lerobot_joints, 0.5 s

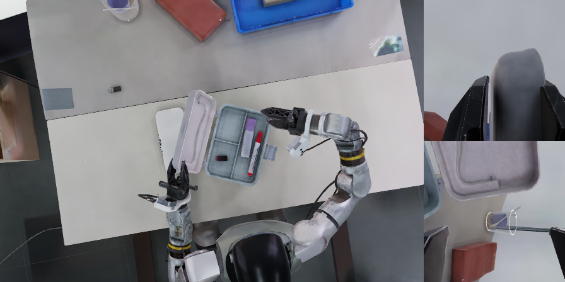R joints -58 -66 20 19 21 -46 68, 330 -111 277, 39 83 -39, 33 27 90, 64. L joints 13 22 -6 -38 -45 -17 -7, 262 139 247, 81 -21 54, -46 -81 37, 24. Camera 259 50 1327, 4 -1 -100, -22 -97 0
{"right_j1.pos": -57.7, "right_j2.pos": -66.2, "right_j3.pos": 20.0, "right_j4.pos": 19.0, "right_j5.pos": 21.5, "right_j6.pos": -45.8, "right_j7.pos": 68.1, "right_grip.pos": 78, "left_j1.pos": 12.6, "left_j2.pos": 21.8, "left_j3.pos": -6.5, "left_j4.pos": -37.7, "left_j5.pos": -44.8, "left_j6.pos": -16.9, "left_j7.pos": -6.7, "left_grip.pos": 30}

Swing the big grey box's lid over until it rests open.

{"right_j1.pos": -57.7, "right_j2.pos": -66.2, "right_j3.pos": 20.0, "right_j4.pos": 19.1, "right_j5.pos": 21.5, "right_j6.pos": -45.8, "right_j7.pos": 68.1, "right_grip.pos": 80, "left_j1.pos": 13.7, "left_j2.pos": 17.7, "left_j3.pos": -4.9, "left_j4.pos": -32.1, "left_j5.pos": -65.8, "left_j6.pos": -16.5, "left_j7.pos": -7.1, "left_grip.pos": 24}
